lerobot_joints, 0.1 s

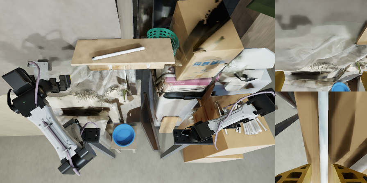R joints -69 141 58 -8 1 -73, 115 -604 389, -1 0 -100, 8 -100 0, 25. L joints 42 40 65 -67 33 26, 190 361 877, 82 1 -57, 2 -100 1, 94. Camera -179 -14 1461, 46 1 -89, 2 -100 -1
{"right_j1.pos": -68.6, "right_j2.pos": 140.6, "right_j3.pos": 58.1, "right_j4.pos": -8.0, "right_j5.pos": 1.1, "right_j6.pos": -73.0, "right_grip.pos": 26, "left_j1.pos": 41.6, "left_j2.pos": 40.1, "left_j3.pos": 64.6, "left_j4.pos": -67.0, "left_j5.pos": 32.6, "left_j6.pos": 25.7, "left_grip.pos": 100}

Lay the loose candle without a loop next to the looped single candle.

{"right_j1.pos": -68.8, "right_j2.pos": 139.9, "right_j3.pos": 57.9, "right_j4.pos": -8.1, "right_j5.pos": 0.9, "right_j6.pos": -73.2, "right_grip.pos": 27, "left_j1.pos": 41.6, "left_j2.pos": 40.1, "left_j3.pos": 64.6, "left_j4.pos": -67.0, "left_j5.pos": 32.6, "left_j6.pos": 25.7, "left_grip.pos": 100}
